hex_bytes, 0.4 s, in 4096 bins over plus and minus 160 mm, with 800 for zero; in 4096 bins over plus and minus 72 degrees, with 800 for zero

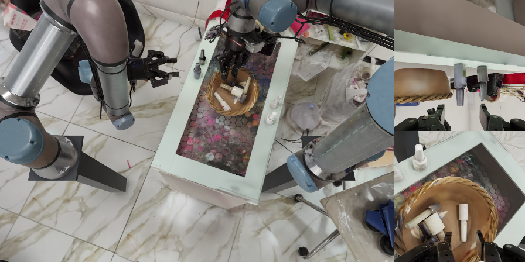R 116 768 464, -9 92 -38, -84 -27 -47, 37. L -71 811 524, 97 18 18, -17 -4 98, 51. Camera 897, 1 95 33, 100 -1 0

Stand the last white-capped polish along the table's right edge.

8067FB8017FC8038059388048008028008008006AE
